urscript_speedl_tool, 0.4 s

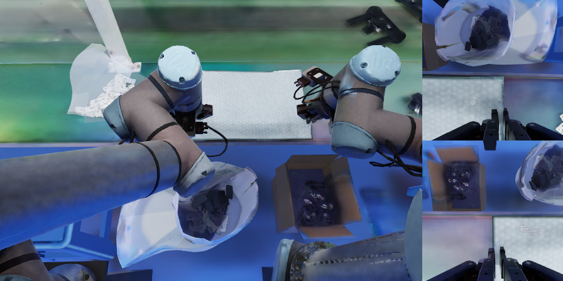R 294 674 374, 0 98 20, -100 0 -2, 8. L -54 674 369, -1 98 21, -100 -1 -2, 9. Camera 727, 1 91 41, 100 -1 0

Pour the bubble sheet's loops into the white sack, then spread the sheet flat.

speedl(in_tool([-0.017, -0.003, 0.016, 0.00, 0.00, 0.00]), a=5) # right
rq_move(255) # right
speedl(in_tool([-0.016, -0.001, 0.017, 0.00, 0.00, 0.00]), a=5) # left
rq_move(255) # left
